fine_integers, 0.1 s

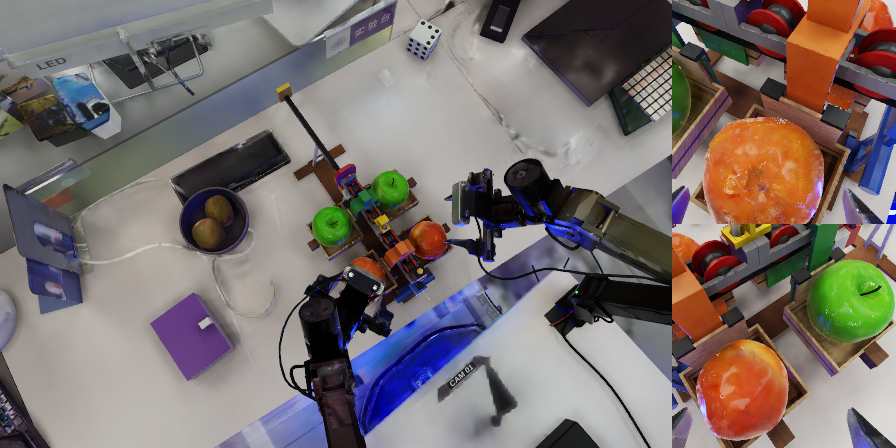R 304 -161 163, 48 52 -70, 73 -68 0, 78. L 321 48 127, 29 -71 -64, -92 -38 0, 83. Camera 277 158 1062, 17 -16 -97, -63 -77 1
30429,-16072,16265,-24290,-10482,-10101,7820,32130,4812,12684,20628,-13791,9665,8332

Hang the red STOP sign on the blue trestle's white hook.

33300,-15365,18323,-25211,-9055,-10357,7164,31181,6564,13817,20634,-13862,9539,8380
